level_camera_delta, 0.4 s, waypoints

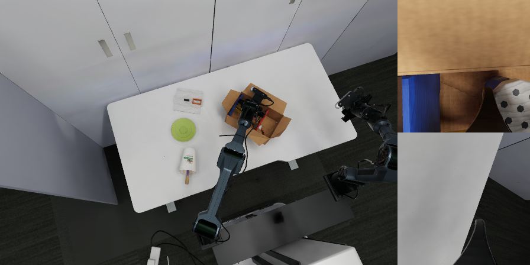R 673 1211 483, 10 83 55, 62 -48 62, 54. L 271 1383 533, 22 90 36, 83 2 -55, 44. Camera 1455, 0 96 28, 100 0 0

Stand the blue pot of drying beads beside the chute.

R500500499500500500501 L498505501500499499513
